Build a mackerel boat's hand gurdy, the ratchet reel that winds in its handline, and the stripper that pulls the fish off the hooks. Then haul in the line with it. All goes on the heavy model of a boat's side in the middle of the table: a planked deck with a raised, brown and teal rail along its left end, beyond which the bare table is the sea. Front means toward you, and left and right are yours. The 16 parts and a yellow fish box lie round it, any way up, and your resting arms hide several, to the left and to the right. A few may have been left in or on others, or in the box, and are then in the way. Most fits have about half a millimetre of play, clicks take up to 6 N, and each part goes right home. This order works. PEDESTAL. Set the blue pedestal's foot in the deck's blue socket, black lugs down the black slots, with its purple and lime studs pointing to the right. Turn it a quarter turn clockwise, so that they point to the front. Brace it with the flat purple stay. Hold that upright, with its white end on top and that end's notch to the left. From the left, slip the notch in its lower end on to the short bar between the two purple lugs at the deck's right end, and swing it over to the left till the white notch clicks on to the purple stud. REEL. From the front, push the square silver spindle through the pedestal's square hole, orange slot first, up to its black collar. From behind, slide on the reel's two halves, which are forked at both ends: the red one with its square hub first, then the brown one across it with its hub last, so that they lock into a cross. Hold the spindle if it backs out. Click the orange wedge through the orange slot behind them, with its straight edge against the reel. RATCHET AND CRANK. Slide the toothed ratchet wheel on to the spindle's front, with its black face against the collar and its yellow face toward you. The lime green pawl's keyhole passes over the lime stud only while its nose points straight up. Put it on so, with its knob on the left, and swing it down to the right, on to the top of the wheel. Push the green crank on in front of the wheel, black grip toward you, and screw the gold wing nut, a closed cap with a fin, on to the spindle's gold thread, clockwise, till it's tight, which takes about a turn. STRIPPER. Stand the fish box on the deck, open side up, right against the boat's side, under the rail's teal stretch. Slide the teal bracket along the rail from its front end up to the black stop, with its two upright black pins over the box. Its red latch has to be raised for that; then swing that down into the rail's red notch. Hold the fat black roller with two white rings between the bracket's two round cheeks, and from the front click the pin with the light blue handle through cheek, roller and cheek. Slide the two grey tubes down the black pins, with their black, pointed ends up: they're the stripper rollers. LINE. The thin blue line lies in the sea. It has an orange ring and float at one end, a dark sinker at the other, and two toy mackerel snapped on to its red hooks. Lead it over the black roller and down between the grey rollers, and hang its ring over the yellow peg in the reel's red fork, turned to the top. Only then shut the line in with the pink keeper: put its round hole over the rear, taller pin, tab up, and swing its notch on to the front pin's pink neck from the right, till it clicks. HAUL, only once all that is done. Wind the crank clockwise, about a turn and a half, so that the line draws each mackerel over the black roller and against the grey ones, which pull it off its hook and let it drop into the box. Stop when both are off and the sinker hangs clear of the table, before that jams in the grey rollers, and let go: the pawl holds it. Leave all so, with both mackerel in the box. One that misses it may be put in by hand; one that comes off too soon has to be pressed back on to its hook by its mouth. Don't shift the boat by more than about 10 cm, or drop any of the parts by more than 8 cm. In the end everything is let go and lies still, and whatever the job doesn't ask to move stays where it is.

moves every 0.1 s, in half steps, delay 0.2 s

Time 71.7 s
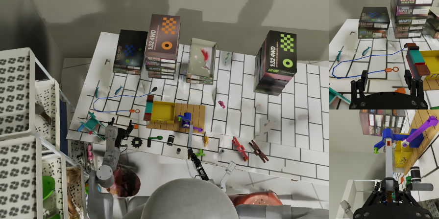C568 R530784320457505590509600498014e628743249 L459779351515526595599500485069e447771209

R497506508501500504490
R493504511501500504490
R491500511503500504490
R491500511503500504490e487520480
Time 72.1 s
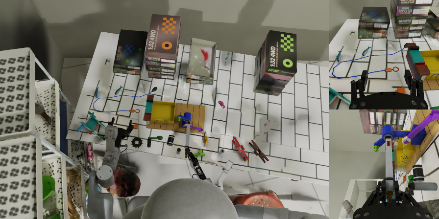C568 R528784321456503590505600499014e626747246 L459779351515526595599500485069e447771209

R491502511501500504490e487520476
R497504506
hold
hold
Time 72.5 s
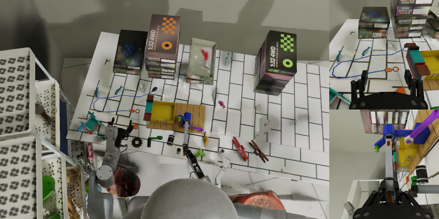C568 R526784324456502590502600499014e624750243 L459779351515526595599500485069e447771209

hold
R503502504
R503502510
R504502512
R502500512e496506488
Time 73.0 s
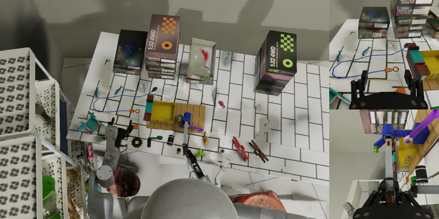C568 R526784324456502590502600499014e624750243 L459779351515526595599500485069e447771209

R502500512e496508484
R503502510
R503502506
hold
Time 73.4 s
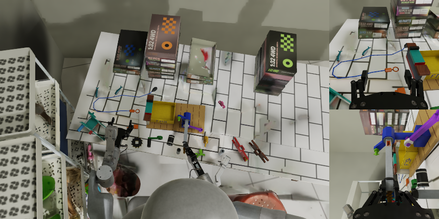C568 R526784326456501590502600500014e623751242 L459779351515526595599500485069e447771209

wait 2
R501500506
R502500512
R502500516
R504502516
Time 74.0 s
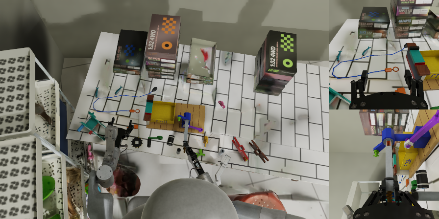C568 R527784327456501590502600500014e623751242 L459779351515526595599500485069e447771209

R503500510502498500514e499504492
R503500506e499504490
R502502500
R500504498498500500492
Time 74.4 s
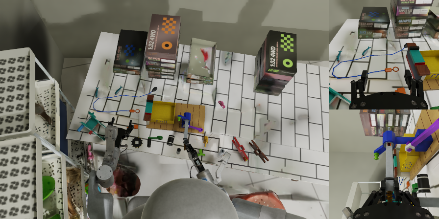C568 R527784330455501590502600500019e623751242 L459779351515526595599500485069e447771209

R500502500498500500490
R500502500500500500493
hold
hold
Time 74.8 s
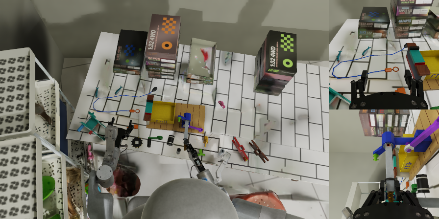C568 R527784330456501590502600500017e623751241 L459779351515526595599500485069e447771209

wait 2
R501498508
R502494518
R504494530
R505496538
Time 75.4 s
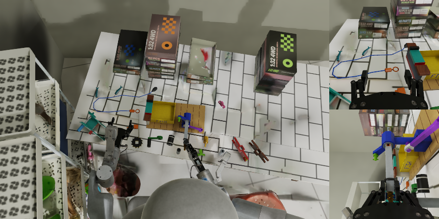C568 R527784330455501589502600500017e623751242 L459779351515526595599500485069e447771209

R505498540
R506496542e488512498
R506496542e487514496
R507500539
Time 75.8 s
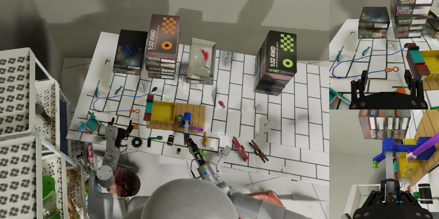C568 R528784337455501589502600500017e622752244 L459779351515526595599500485069e447771209

R505500538
R505498536
R505496526
R503498522e489510493
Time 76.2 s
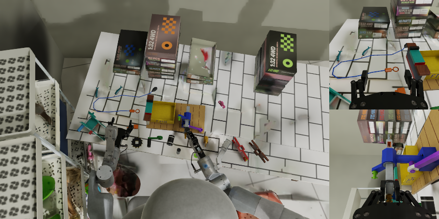C568 R528784344455501589502600500017e620754244 L459779351515526595599500485069e447771209

R503498520e489512491
R504500518
R504500516
R502500516
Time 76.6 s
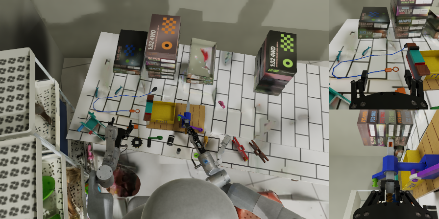C568 R529784348455501589502600500017e618755245 L459779351515526595599500485069e447771209

R502498518
R502498514
R503498508e493506493
R503498504e495506491
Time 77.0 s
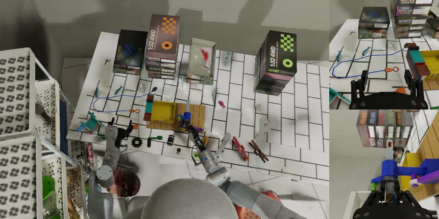C568 R529784351455501589502600500017e617756245 L459779351515526595599500485069e447771209

hold
hold
hold
hold
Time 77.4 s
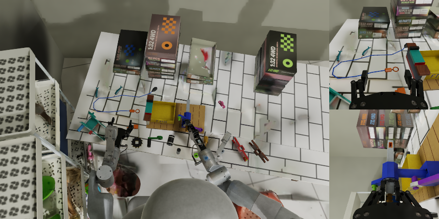C568 R529784352455501589502600500017e617757245 L459779351515526595599500485069e447771209

R500500500500500500509
R500500500500500500509
R500500500500500500506
hold
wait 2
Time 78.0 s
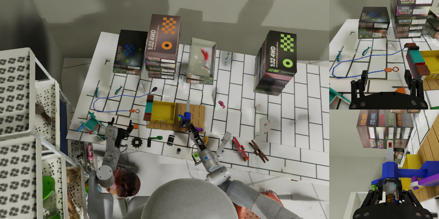C568 R529784352455501590502600500025e617756244 L459779351515526595599500485069e447771209

hold
R512500472
R525500446
R526504450
R531504462500496488505
R542498466503492477505
R553498471502490467500
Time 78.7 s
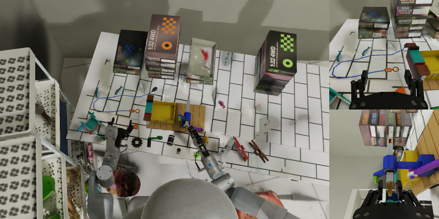C568 R533783344455501589504600501026e622752240 L459779351515526595599500485069e447771209

R551498477503488463500e550432485
R552494483505486463500e545432488
R554494483503488463500
R554494483503488461500
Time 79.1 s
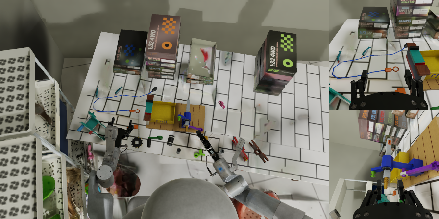C568 R542783339449510586525597504029e631741237 L459779351515526595599500485069e447771209

R550494483505486463500
R552496485505486463500
R554498485505488461500
R552500485505488461500
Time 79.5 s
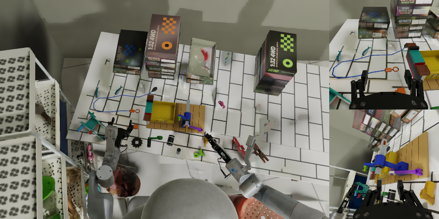C568 R552782335445521581549586510029e639726236 L459779351515526595599500485069e447771209

R552502485503488463500
R552506485503488463500
R552508485505488463500
R552510483505486463500
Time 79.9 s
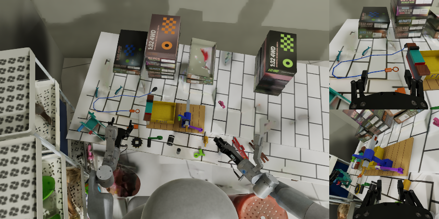C568 R563783331446534577569570518029e642712235 L459779351515526595599500485069e447771209

R554514483503486463500
R554516485503488461500
R554518485503488461500
R552518483505488463500
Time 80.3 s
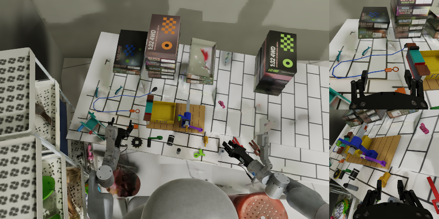C568 R573786328449546573583549528029e643702233 L459779351515526595599500485069e447771209

R552522483505488463500
R548524483502490467500
R545520486500492472500
R537516487501494476500
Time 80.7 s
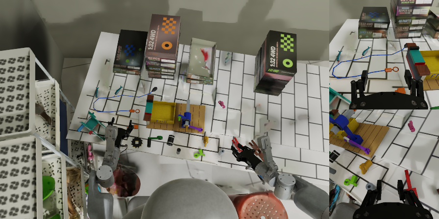C568 R583790325456556570590524537029e643695233 L459779351515526595599500485069e447771209

R521510493500496488500
R515510492501496490500
R519510493500496488500
R519510491500496488500
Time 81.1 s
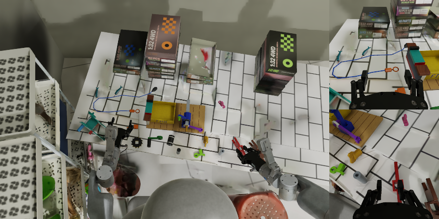C568 R588792323461561569590512541029e642692232 L459779351515526595599500485069e447771209

R517508494501498490500
R517508494501498490500
R517508494501496490500
R517508494499498490500
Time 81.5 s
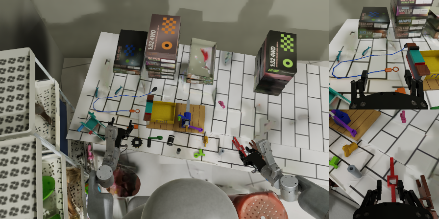C568 R591794322464563569590504544029e642691232 L459779351515526595599500485069e447771209

R514506496499500494500
R504502497
hold
hold
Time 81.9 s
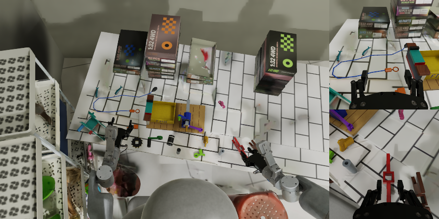C568 R594795322466564568589500545029e642691232 L459779351515526595599500485069e447771209

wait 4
R500520498
R500542498
R500548498
R500538500
R500520500498500500470
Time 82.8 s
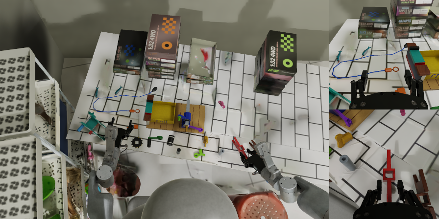C568 R594799321466564568589499545029e642694233 L459779351515526595599500485069e447771209

R500508500498500500470
R500502502500500500481
R500500502500500500493
R500500502500500500493
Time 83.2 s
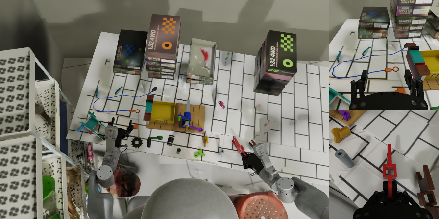C568 R593803321466565568589500545008e643698233 L459779351515526595599500485069e447771209

R500500502500500500493
R501482506
R502464512
R500452516
R500452514
R499470508
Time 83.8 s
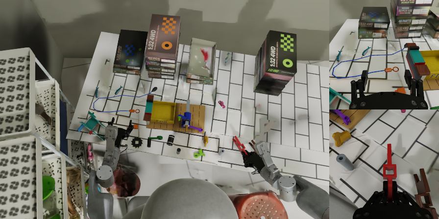C568 R594799322466565568589500545008e643695233 L459779351515526595599500485069e447771209

R499488504
hold
hold
hold
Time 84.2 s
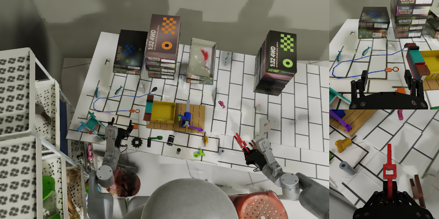C568 R594795324466565568589500545008e642692232 L459779351515526595599500485069e447771209

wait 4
R485488524511494492493
R470476548520488487493
R469478542517490492493
R472478544517490490493
R469474553522488485493
R474476544519492491493
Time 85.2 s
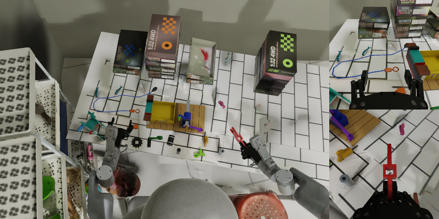C568 R589791331466560572585488551008e643697233 L459779351515526595599500485069e447771209

R476480544517490492493
R471478552522488485493
R476478544519490489493
R474478544517490492493
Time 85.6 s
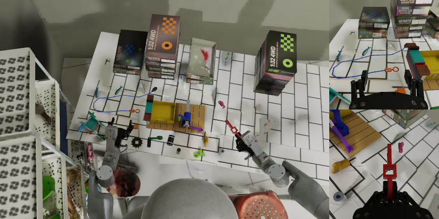C568 R584786340465553577579472555008e643705234 L459779351515526595599500485069e447771209

R473474554520488485493
R474478544517492490493
R472478544519490491493
R467478553524486487493
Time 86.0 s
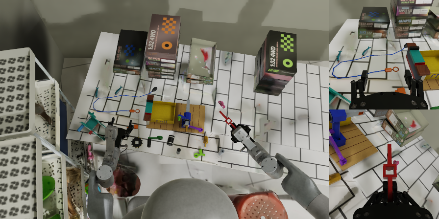C568 R578782349463546581571458556008e642715237 L459779351515526595599500485069e447771209

R475484540517492492493
R475488538517492490493
R468488547522486483493
R459490552526484482493
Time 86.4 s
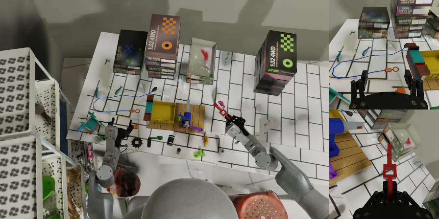C568 R572778358460537584563445555008e639723241 L459779351515526595599500485069e447771209

R458490550528484484493
R456498546526484484493
R457502544526484482493
R457506540526484482493
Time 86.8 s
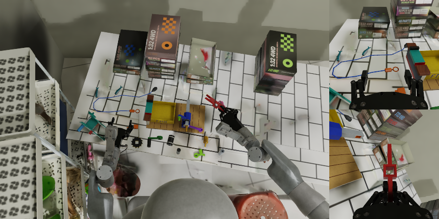C568 R565776367455527585548427549008e635732247 L459779351515526595599500485069e447771209

R459508538526484484493
R458514536526484484493
R458518534528484482493
R458520530528484482493
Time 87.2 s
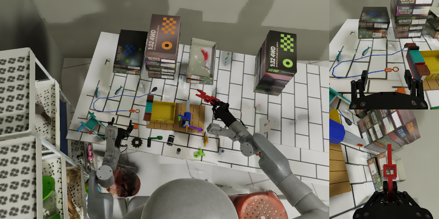C568 R556777375447517583533413538008e629739254 L459779351515526595599500485069e447771209

R458522530526484482493
R458522530526484482493
R459518528524484483493e455524538
R474514518515490490493
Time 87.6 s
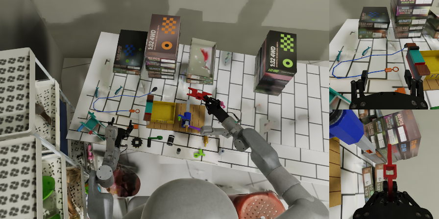C568 R548780381439508579517404522008e621745262 L459779351515526595599500485069e447771209

R480510517511492492493
R480510515513492490493
R478510515513492492493
R481510511511494492493
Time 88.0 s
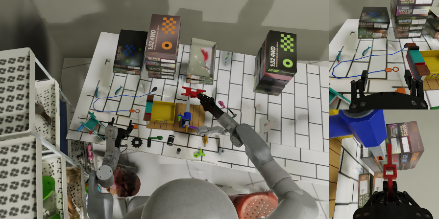C568 R543783385434504575507401511008e615748268 L459779351515526595599500485069e447771209

R489508508505496495493
R492504497504498497493
R490504489504498497493
R488506483504496497493
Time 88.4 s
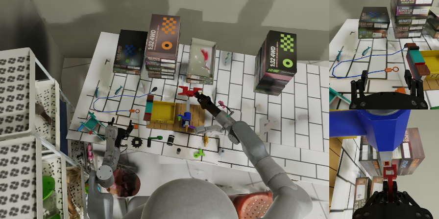C568 R540784387431502573502400505008e611748271 L459779351515526595599500485069e447771209

R492508485503496496493
R494508489
R497506494
R499504496
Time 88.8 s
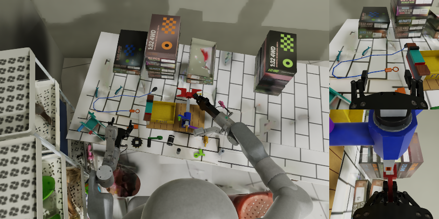C568 R538784385430501571500400502008e611748271 L459779351515526595599500485069e447771209

R500504498
R500504498
R500504498
R500504498
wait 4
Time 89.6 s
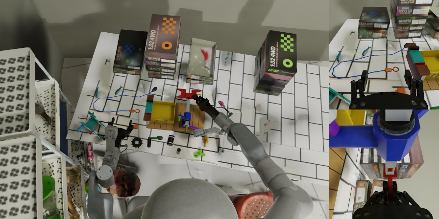C568 R538785384430502571500400502008e612749270 L459779351515526595599500485069e447771209

R499502494503500504493
R498502488505502505493
R498506488
R497502490
R499498492
R501498492
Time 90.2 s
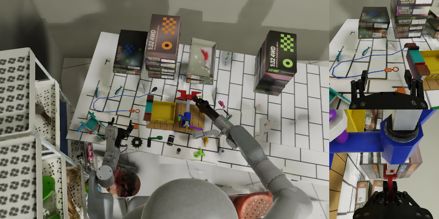C568 R538785382430499572502400500008e612750269 L459779351515526595599500485069e447771209

R501498492
R501498496
hold
hold
